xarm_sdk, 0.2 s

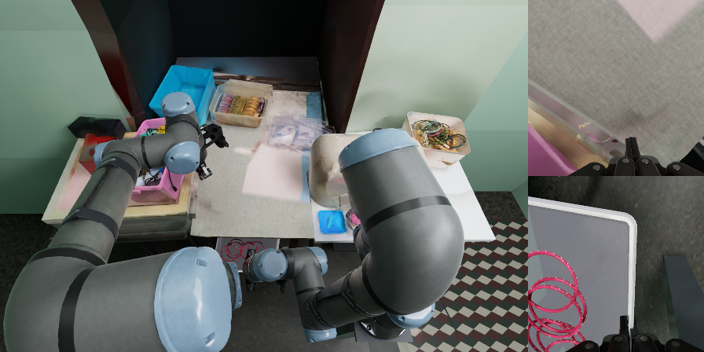R 126 101 -47, 18 26 -95, -98 1 -19, 3. L 379 247 159, -1 -1 -100, -78 -63 1, 0. Camera -117 34 921, 55 1 -84, 1 -100 -1
right.set_servo_cartesian([126.3, 100.9, -47.3, -168.8, 14.8, -87.7])
right.set_gripper_position(34)
left.set_servo_cartesian([379.0, 246.9, 158.6, 179.4, 0.1, -51.0])
left.set_gripper_position(0)

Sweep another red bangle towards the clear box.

right.set_servo_cartesian([124.4, 99.6, -47.3, -168.8, 14.8, -87.8])
right.set_gripper_position(0)
left.set_servo_cartesian([381.4, 249.8, 161.3, 179.9, 0.2, -50.6])
